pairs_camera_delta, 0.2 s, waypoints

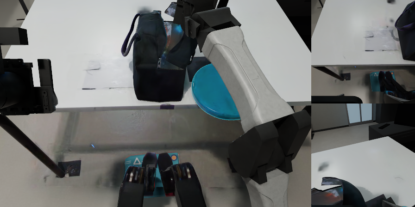R 125 -245 654, 27 -54 79, 95 29 -12, 73. L -258 -2 485, -4 -21 98, 100 -1 3, 74. Camera 611, 1 -59 -81

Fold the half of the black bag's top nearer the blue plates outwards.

R: position x=+45 y=+11 z=+17 rotation rx=+0.0 ry=-6.8 rz=+19.5 | L: position x=+0 y=+0 z=+0
